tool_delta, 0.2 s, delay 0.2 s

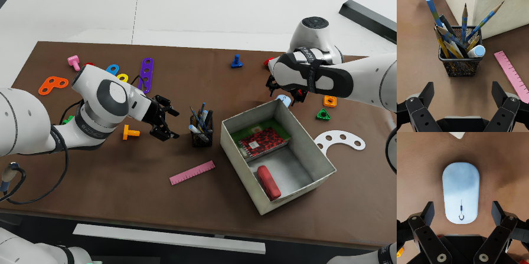R 303 805 617, 0 100 0, -83 0 55, 83. L -85 748 468, 67 74 2, 3 -1 -100, 87. Camera 847, -2 86 51, 100 2 0

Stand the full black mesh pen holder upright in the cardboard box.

R500500499500500500499 L503497507500494501501
